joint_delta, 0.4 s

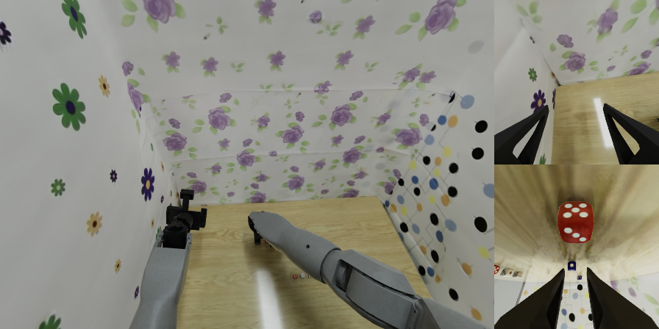R joints -39 -5 71 40 66 -45 79, 573 -106 21, 2 -57 -82, 100 4 0, 35. L joints -5 8 -1 -98 0 41 1, 605 275 209, 79 6 -60, -4 -99 -14, 89. Torso joints -100. Base. Camera 156 60 930, 69 0 -73, 0 -100 0

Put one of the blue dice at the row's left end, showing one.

R503506500490499502495501 B500500500
